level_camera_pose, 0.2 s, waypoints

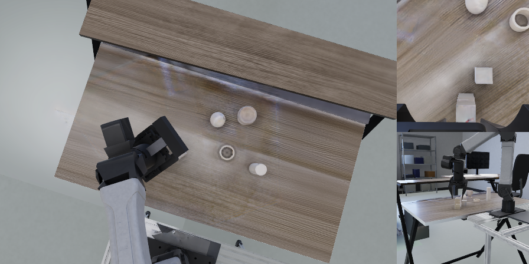R -132 783 7, 26 94 24, 58 5 -82, 52. Camera 848, 0 100 9, 100 0 0
R467696252526594524558505418052

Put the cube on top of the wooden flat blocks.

R469687254522591536559517421052
